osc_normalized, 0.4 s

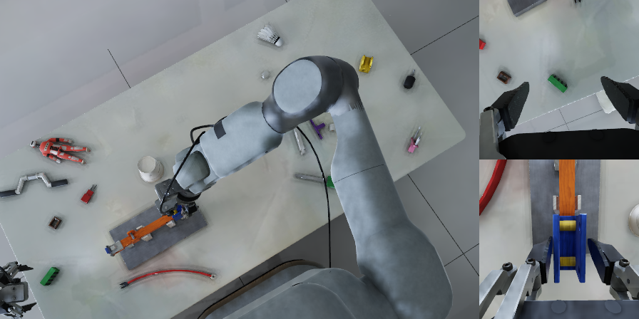R 377 60 121, 1 24 -97, 100 3 2, 43. L 362 470 187, 0 -24 -97, -95 31 -8, 81. Camera 143 0 1365, 21 -12 -97, -48 -88 0

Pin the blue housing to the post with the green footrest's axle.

[-0.032, -0.175, 0.280, -0.003, -0.038, 0.147, -0.13, 0.000, 0.000, 0.000, 0.000, 0.000, 0.000, -0.61]
